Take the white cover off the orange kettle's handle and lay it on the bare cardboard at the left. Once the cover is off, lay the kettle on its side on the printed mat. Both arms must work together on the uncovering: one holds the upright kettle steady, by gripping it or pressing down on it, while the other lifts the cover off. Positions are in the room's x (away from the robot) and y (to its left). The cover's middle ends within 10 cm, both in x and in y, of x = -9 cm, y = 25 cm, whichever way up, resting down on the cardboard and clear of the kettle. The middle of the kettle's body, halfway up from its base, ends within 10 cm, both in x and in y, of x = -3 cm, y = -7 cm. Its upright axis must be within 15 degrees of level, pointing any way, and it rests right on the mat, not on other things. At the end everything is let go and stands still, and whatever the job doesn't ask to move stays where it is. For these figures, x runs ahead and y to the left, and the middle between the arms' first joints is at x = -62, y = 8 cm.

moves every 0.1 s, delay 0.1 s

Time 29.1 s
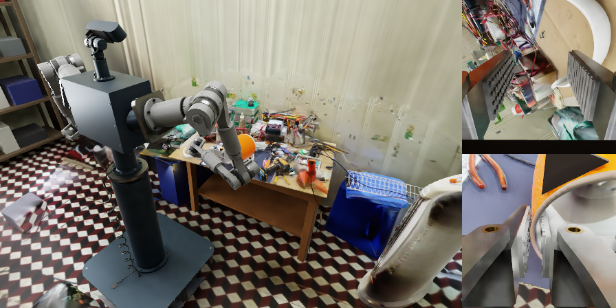C533 R489713567539554574591465478007e507664454 L426704589571543555446584504043e298662569

R499503499501500499493
R499502499
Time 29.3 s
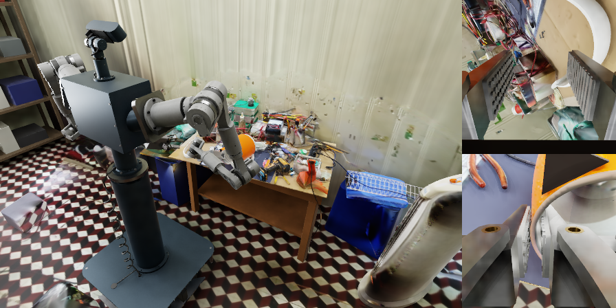C533 R489714567539554575591464478007e507664454 L426704589571543555446584504043e298662569

R499503499502500500493
R499503499
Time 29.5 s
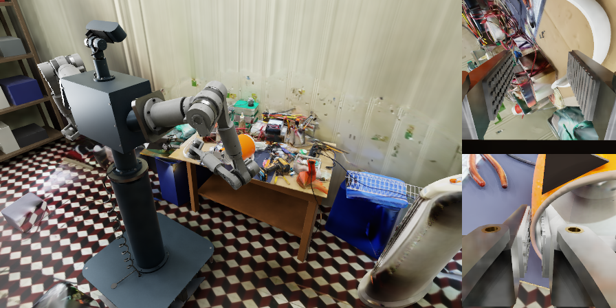C533 R489714567540552575591464477007e507664453 L426704589571543555446584504043e298662569

R499503498501500499493
R500502499
